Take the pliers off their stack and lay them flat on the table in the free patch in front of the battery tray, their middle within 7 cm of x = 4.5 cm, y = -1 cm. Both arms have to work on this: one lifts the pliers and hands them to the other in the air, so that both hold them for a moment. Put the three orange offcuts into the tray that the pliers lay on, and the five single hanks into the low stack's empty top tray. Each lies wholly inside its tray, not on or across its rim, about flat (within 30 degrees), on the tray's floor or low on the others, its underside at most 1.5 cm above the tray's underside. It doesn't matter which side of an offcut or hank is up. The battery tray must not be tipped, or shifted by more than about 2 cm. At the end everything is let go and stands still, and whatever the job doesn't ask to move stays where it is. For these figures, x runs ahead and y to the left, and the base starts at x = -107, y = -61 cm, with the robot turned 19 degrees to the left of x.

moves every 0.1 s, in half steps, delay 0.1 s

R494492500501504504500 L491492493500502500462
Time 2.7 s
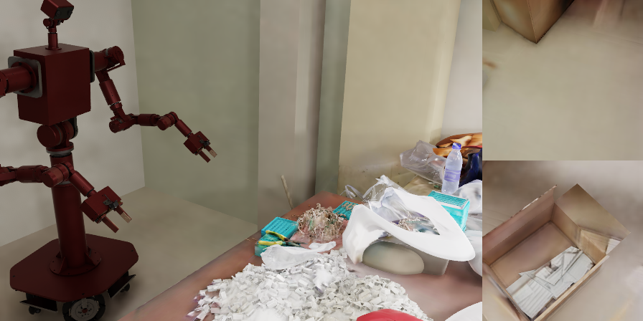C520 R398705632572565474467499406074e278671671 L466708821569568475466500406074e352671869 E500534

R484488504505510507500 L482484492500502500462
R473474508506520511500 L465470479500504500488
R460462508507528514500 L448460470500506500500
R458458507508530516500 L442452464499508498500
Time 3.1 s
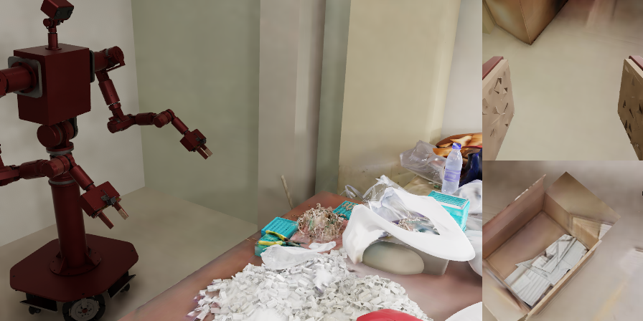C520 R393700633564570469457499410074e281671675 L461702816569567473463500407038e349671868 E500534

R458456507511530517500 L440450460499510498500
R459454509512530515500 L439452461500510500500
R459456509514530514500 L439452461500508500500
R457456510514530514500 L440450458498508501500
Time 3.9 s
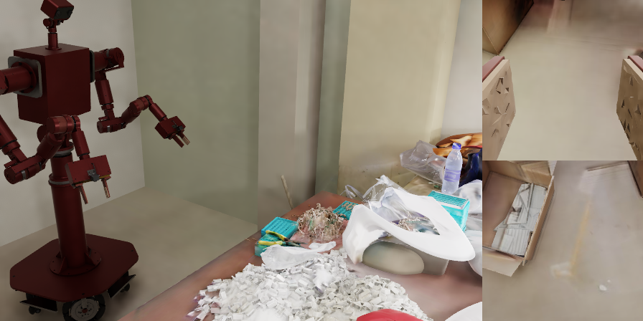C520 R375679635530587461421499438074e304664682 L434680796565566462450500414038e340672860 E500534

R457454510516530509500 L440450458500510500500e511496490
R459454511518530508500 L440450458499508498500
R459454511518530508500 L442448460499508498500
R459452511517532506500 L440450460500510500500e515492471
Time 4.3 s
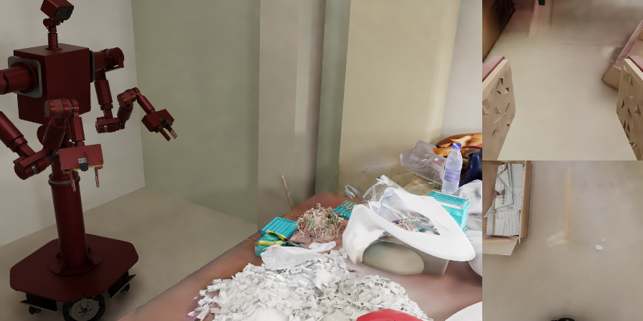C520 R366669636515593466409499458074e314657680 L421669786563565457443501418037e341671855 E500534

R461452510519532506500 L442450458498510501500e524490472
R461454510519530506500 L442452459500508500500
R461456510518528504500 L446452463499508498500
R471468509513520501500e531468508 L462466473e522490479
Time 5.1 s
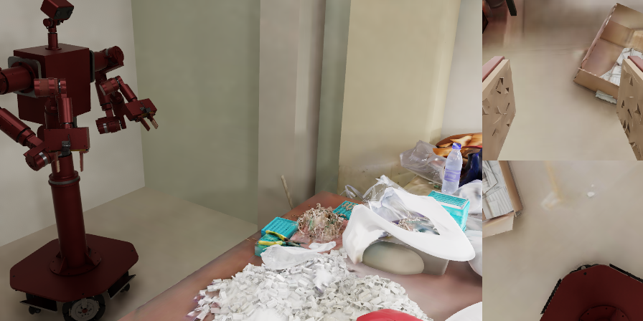C520 R354654638502598481401500489074e327644676 L403654772559564450435500424037e347668843 E500534

R499502503 L502502506
L501502504
R500502504
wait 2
B505502499
B509504499
B513506499
B516508499
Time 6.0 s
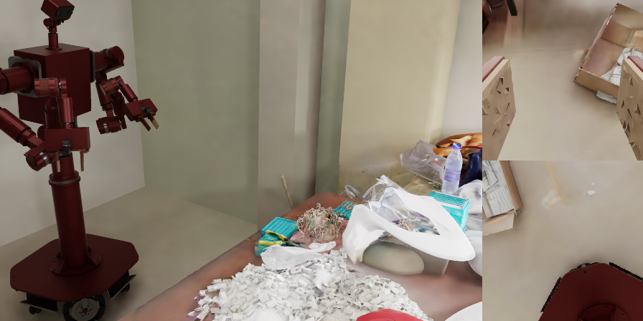C520 R354654639502598482401500489074e328644676 L404654773559564450435500424037e348668844 E500534

B517508499
B517508499
B517508498
B517508498
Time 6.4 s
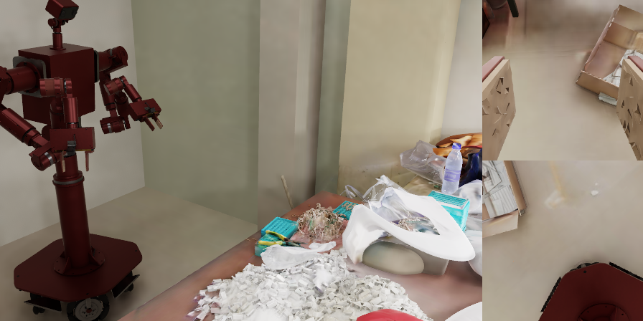C520 R359654639502598482401500489074e333644676 L409654773559564450435500424037e353668844 E500534

B517509498
B517509499
B517509499
B518508499
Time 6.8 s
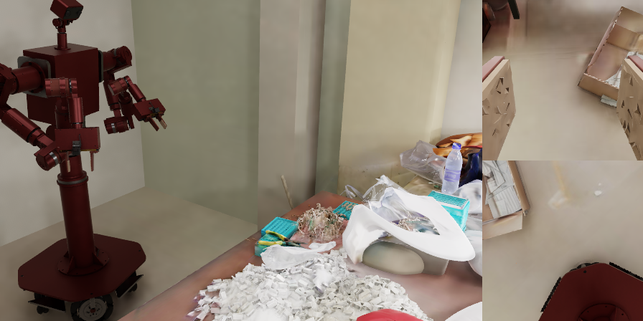C520 R363654639502598482401500489074e337644676 L413654773559564450435500424037e357668844 E500534

B518508499
B518508499
B517508498
B517508498
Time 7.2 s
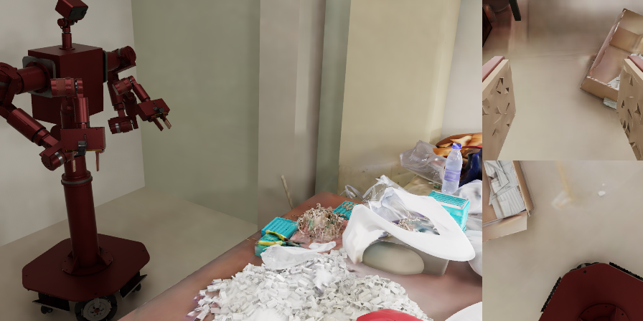C520 R368654639502598482401500489074e342644677 L418654773558564450435500424037e363668844 E500534

B517508498
B517508499
B517508499
B517509499
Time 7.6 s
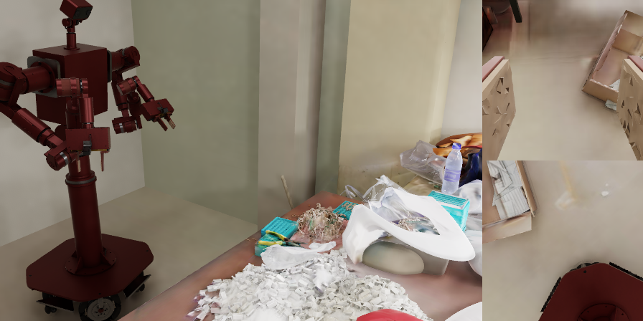C520 R372654639502598482401500490074e346644677 L423654772558564450435500424037e368668844 E500534

B517509498
B517509498
B517508499
B517508499
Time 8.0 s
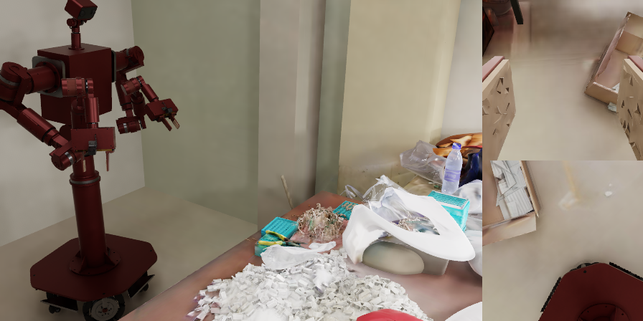C520 R377654639502598482401500490074e351644677 L428654772558564450434500424037e373668844 E500534

B517508499
B517508498
B517508498
B517508498
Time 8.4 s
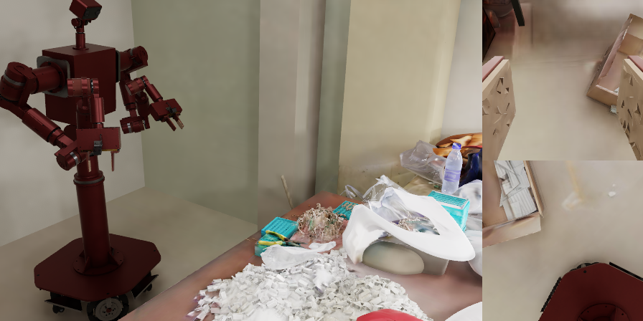C520 R381654639502598482400500490074e356644677 L433654772558564450434500425037e378668844 E500534

B517508499
B517509499
B517509499
B517509498
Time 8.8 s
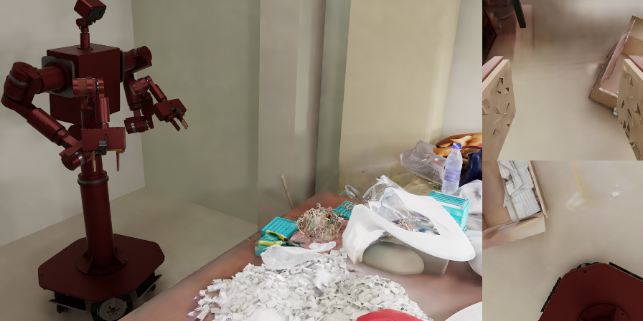C520 R386654639502598482400500490074e360644677 L438654772558564449434500425037e383668844 E500534

B518508498
B518508498
B518508499
B517508499
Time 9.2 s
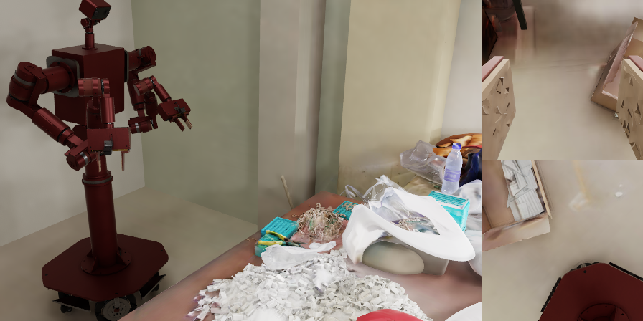C520 R390654639502598482400500491074e365644677 L443654772558564449434500425037e388668844 E500534

B517508499
B517508499
B517508498
B517509498
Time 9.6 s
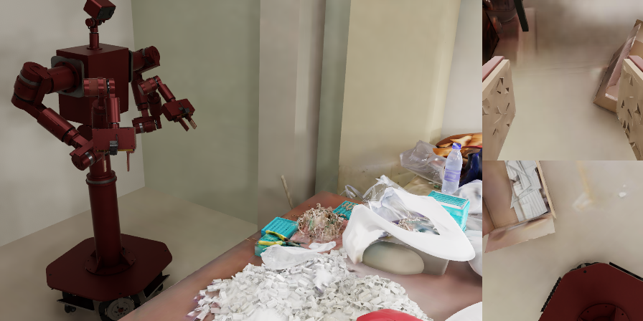C520 R396654639502598482400500491074e370644677 L448654772558564449434500425037e394668844 E500534

B517509498
B517509499
B517508499
B517508499
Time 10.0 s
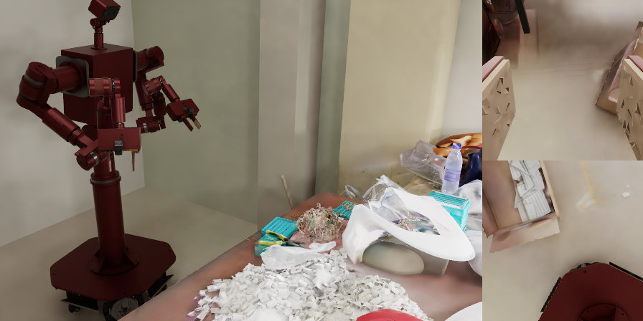C520 R400654639502598482400500491074e374644677 L453654772557564449433500425037e398668844 E500534

B517508499
B517508499
B517508498
B517508498
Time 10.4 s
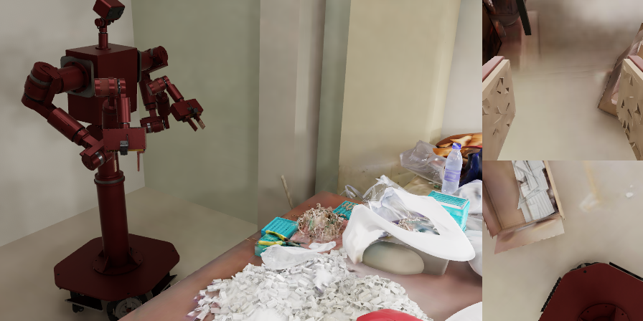C520 R404654639502598482400500491074e379644677 L457654772557564449433500425037e403668844 E500534

B517508498
B517509499
B517509499
B517509499
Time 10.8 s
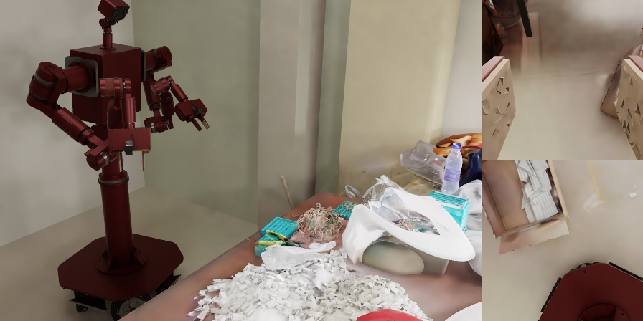C520 R409654639502598482400500492074e384644677 L463654771557564449433500426037e409668844 E500534

B517508499
B517508498
B517508498
B517508498
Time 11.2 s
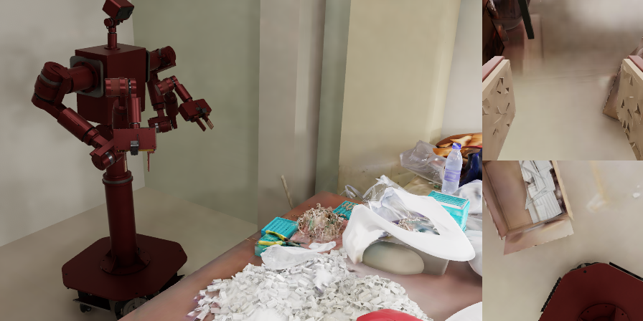C520 R413654639502598482400500492074e388644677 L467654771557564449433500426037e413668844 E500534

B517508499
B517508499
B517508499
B517509499
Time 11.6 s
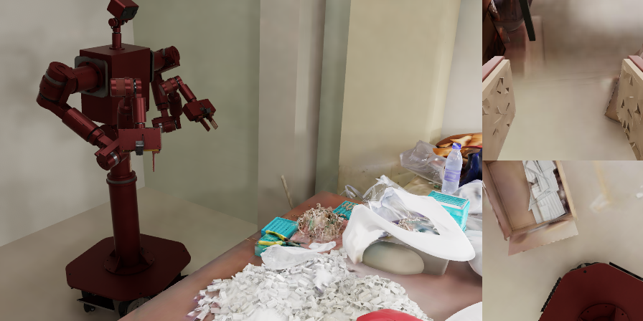C520 R418654639502598482400500492074e393644677 L472654771557564448433500426037e418668844 E500534

B518509498
B518509498
B518508499
B517508499
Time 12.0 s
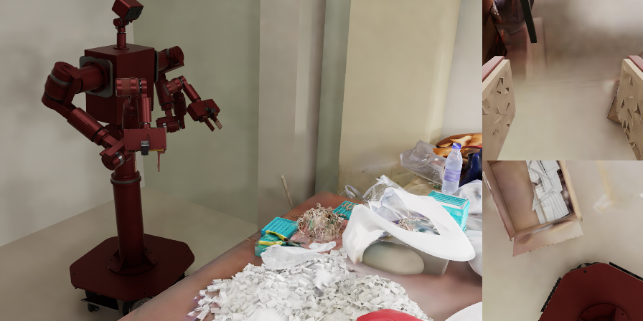C520 R422654639502598482400500492074e397644677 L477654771557564448432500426037e423668844 E500534

B517508499
B517508498
B517508498
B517508498
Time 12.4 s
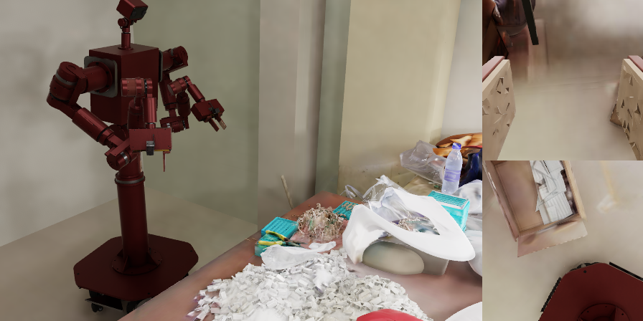C520 R427654639501598482400500493074e402644677 L482654771557564448432500426037e428668844 E500534

B517509499
B517509499
B517509499
B517508499
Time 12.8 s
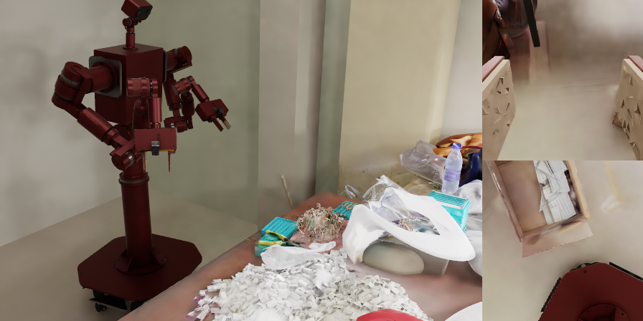C520 R431654639501598482400500493074e407644677 L487654770557564448432500427037e434668844 E500534

B517508499
B517508498
B517508498
B517508498
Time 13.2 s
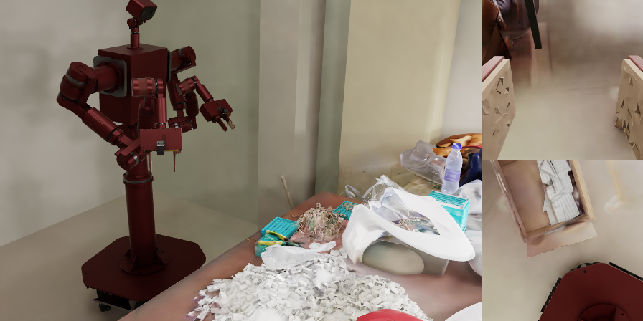C520 R436654639501598482400500493074e411644677 L492654770556564448432500427037e439668844 E500534

B517508499
B517508499
B517509499
B517509499
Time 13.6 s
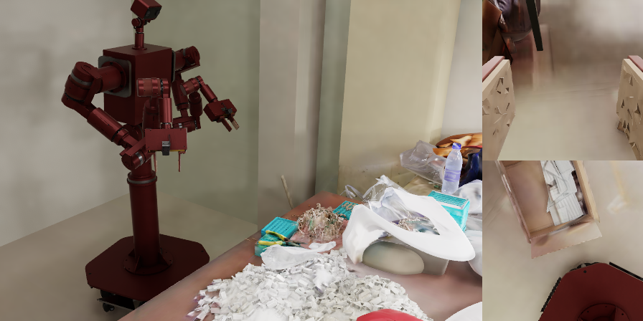C520 R440654638501598482400500493074e416644677 L496654770556564448432500427037e444668843 E500534

B517509498
B517508498
B517508499
B517508499
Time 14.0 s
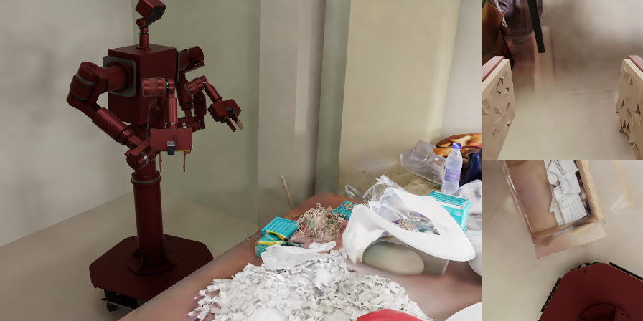C520 R445654638501598482400500494074e420644677 L501654770556564448432500427037e449668843 E500534

B517508499
B517508498
B517508498
B517508498
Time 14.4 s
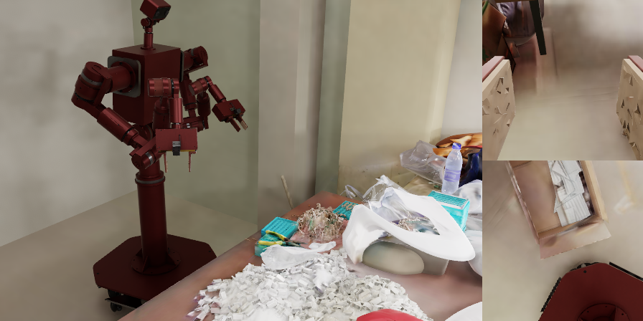C520 R449654638501598482400500494074e425644677 L506654769556564447431500427037e454668843 E500534

B517509499
B517509499
B517509499
B517508498
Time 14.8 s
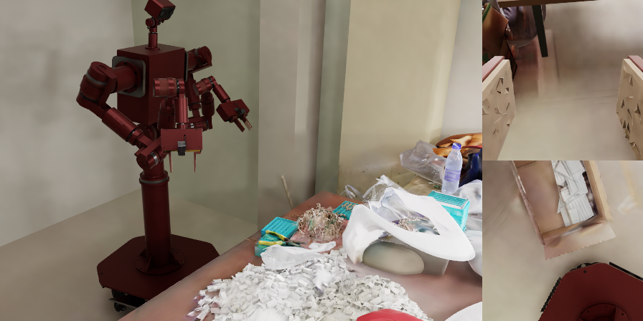C520 R454654638501598482400500494074e430644677 L511654769556564447431500427037e459668843 E500534

B517508498
B517508498
B517508499
B517508499
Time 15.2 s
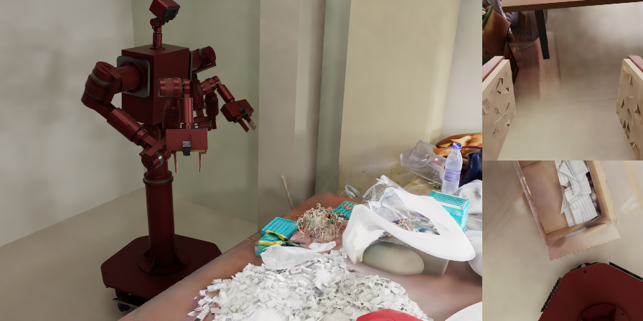C520 R458654638501598482400500495074e434644677 L516654769556564447431500428037e464668843 E500534

B517508499
B517509499
B517509498
B517509498
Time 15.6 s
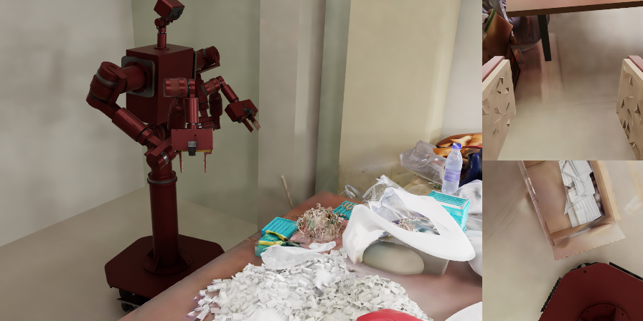C520 R463654638501598482400500495074e439644677 L521654768556564447431500428037e469668843 E500534

B517508498
B517508499
B517508499
B517508499
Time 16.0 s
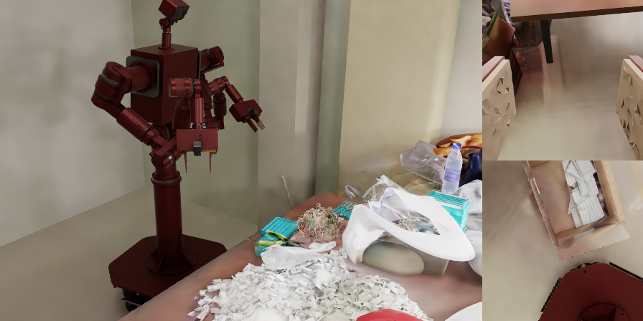C520 R467654638501598482400500495074e444644677 L526654768555564447431500428037e474668843 E500534

B517508499
B517508499
B517508498
B517509498
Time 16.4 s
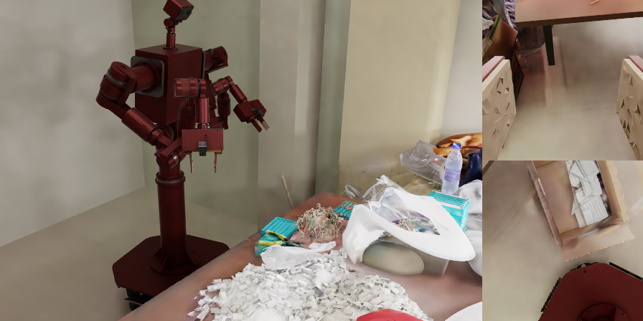C520 R472654637501598482400500495074e448644677 L530654768555564447430500428037e479668842 E500534

B517509498
B517509499
B518508499
B518508499
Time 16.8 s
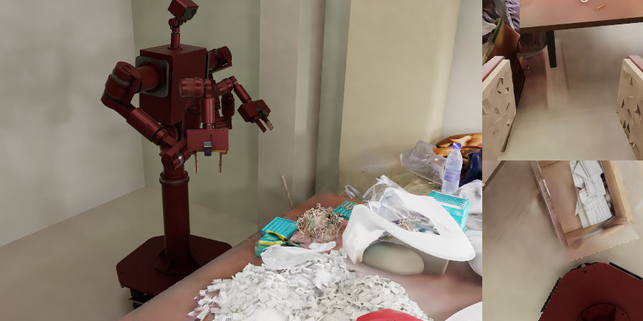C520 R477654637501598482400500496074e453644676 L536654767555564446430500428037e485668842 E500534

B517508498
B517508498
B517508498
B517508499
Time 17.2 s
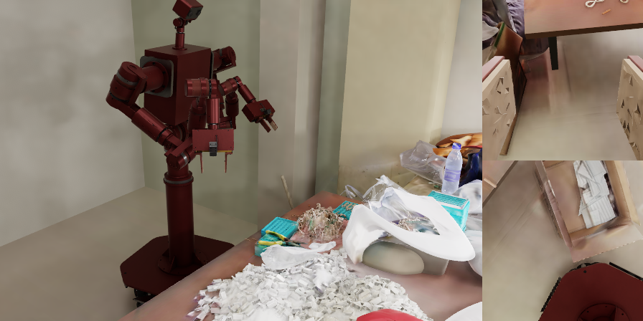C520 R481654637501598482400500496074e457644676 L540654767555564446430500429037e489668842 E500534

B517509499
B517509499
B517509499
B517508499
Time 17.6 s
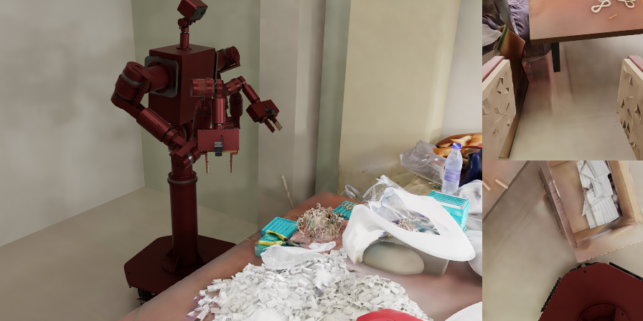C520 R486654637501598482400500496074e462644676 L545654767555564446430500429037e494668842 E500534

B517508498
B517508498
B517508498
B517508499
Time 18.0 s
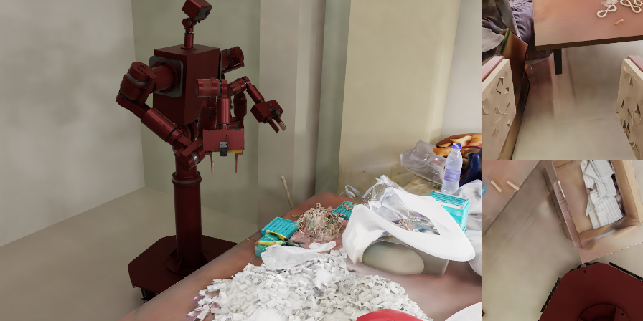C520 R490654636501598482400500496074e467644676 L550654766555564446430500429037e499668841 E500534

B517509499
B517509499
B517509499
B517508498
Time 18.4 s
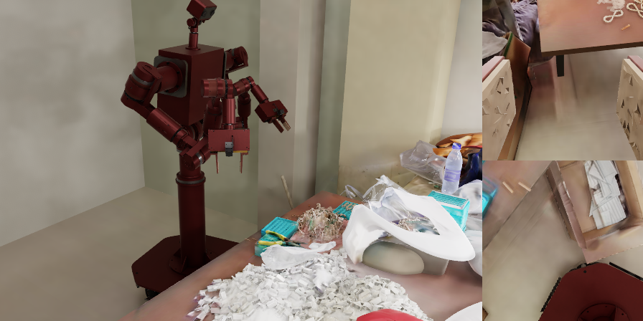C520 R495654636501598482400500497074e471644676 L555654766555564446429500429037e504668841 E500534

B517508498
B517508499
B517508499
B517508498
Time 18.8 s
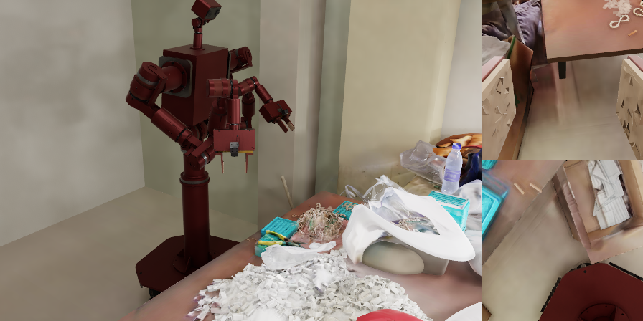C520 R499654636501598482400500497074e476644675 L560654765554564446429500429037e509668841 E500534

B517508498
B517508499
B517509499
B517509499
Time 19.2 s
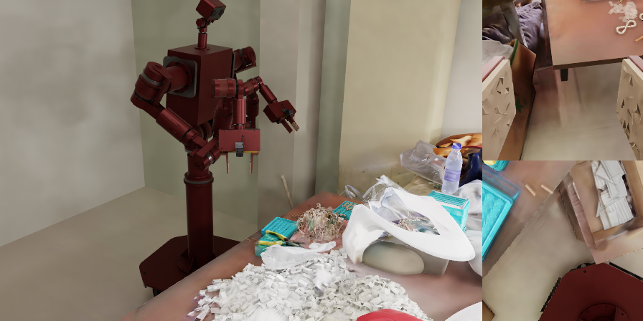C520 R504654635501598482400500497074e481644675 L564654765554564446429500430037e514668840 E500534

B517509498
B517508498
B517508498
B517508499
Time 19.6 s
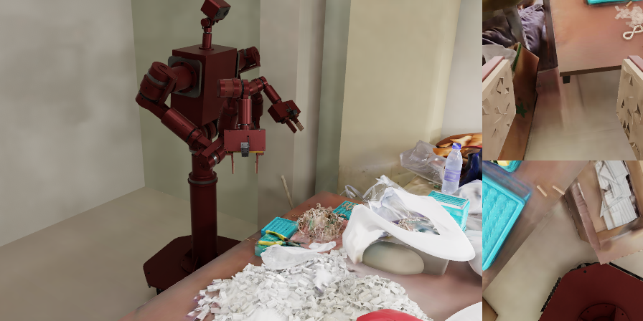C520 R508654635501598482400500497074e485644675 L569654764554564445429500430037e520668840 E500534

B517508499
B517509499
B517509499
B517509499
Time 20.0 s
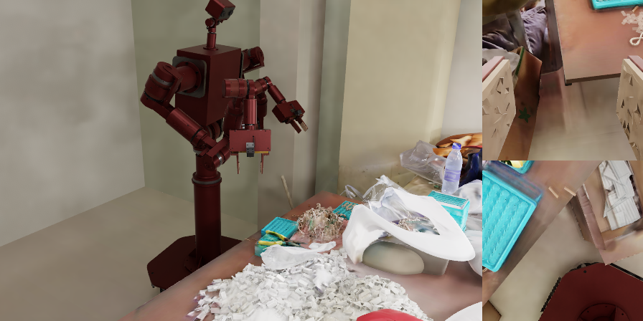C520 R513654635501598482400500498074e490644675 L574654764554564445429500430037e525668840 E500534

B517508498
B517508498
B517508498
B517508499
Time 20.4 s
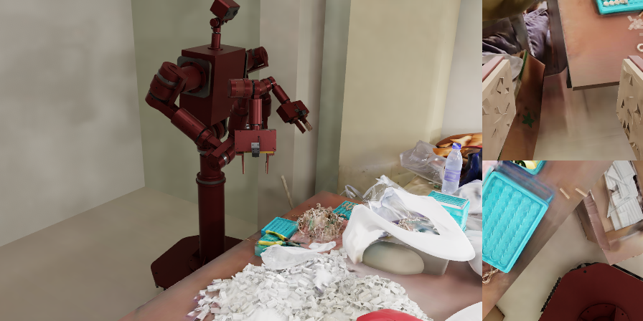C520 R517654635501598482400500498074e494644674 L579654763554564445429500430037e530668839 E500534

B517508499
B517508499
B517508498
B517509498
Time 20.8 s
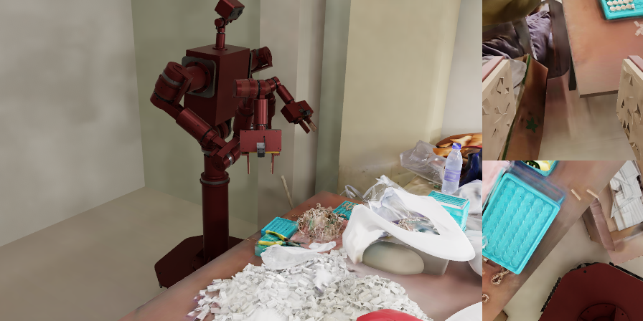C520 R522654634500598482400500498074e499644674 L584654763554564445428500430037e535668839 E500534

B517509499
B517509499
B517508499
B517508498
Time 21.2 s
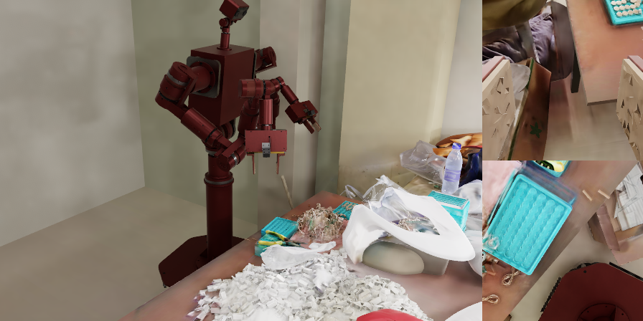C520 R526654634500598482400500498074e504644674 L589654762554564445428500430037e540668839 E500534

B517508498
B517508499
B517508499
B517508499
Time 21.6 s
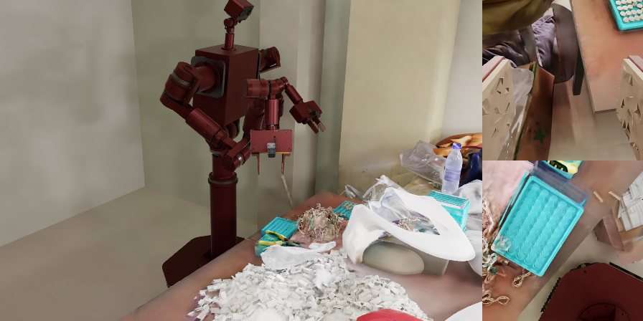C520 R531654634500598482400500499074e508644674 L594654762553564445428500431037e545668838 E500534

B517509498
B517509498
B517509498
B517508499
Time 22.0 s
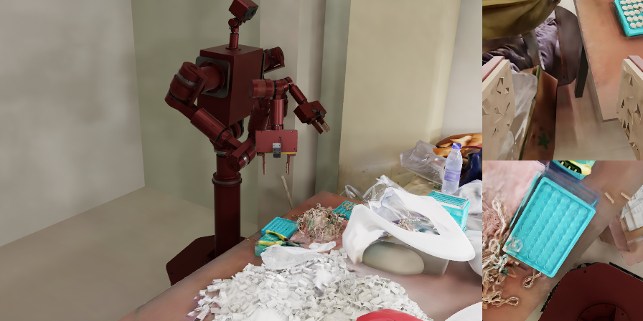C520 R535654633500598482400500499074e513644673 L598654761553564445428500431037e550668838 E500534

B513506499
B508504500
hold
hold
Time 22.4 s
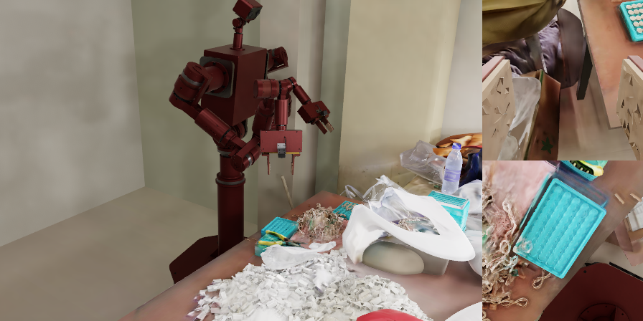C520 R539654633500598482400500499074e516644673 L602654761553564445428500431037e554668837 E499535

hold
hold
E329617
E329617
E375571
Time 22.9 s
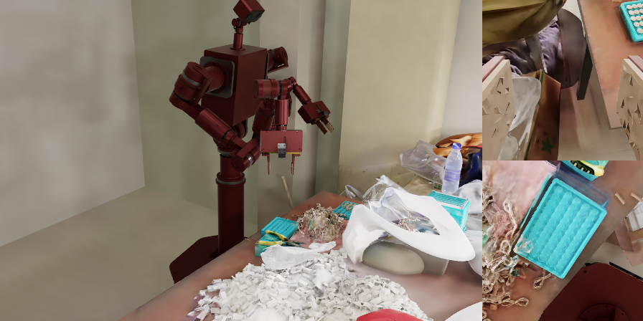C520 R539654633500598482400500499074e517644673 L602654761553564445428500431037e554668837 E485547

E445518
E489501
hold
hold
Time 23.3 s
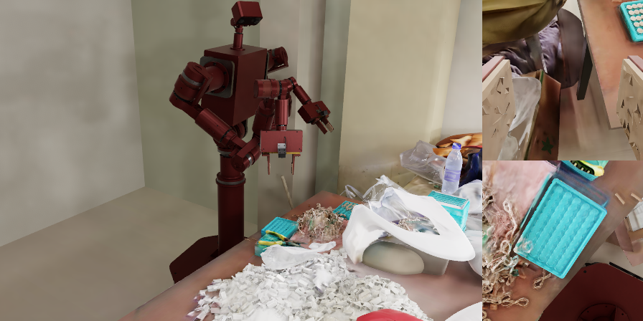C520 R539654633500598482400500499074e516645673 L602654761553564445428500431037e554668837 E466557

R509506500499496502500e499502502
R530520503497484505500e497506510
R558540515495468509500e494512522
R584562534496454511500e491518532
R600584559501446510500e488522537
